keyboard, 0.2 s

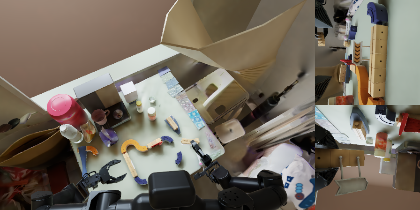R 216 1261 312, -53 11 84, -15 -99 3, 33. L -233 1308 164, 79 44 43, -49 2 87, 86. Camera 1450, -1 91 42, 100 1 0

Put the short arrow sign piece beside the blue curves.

R> s3 x33
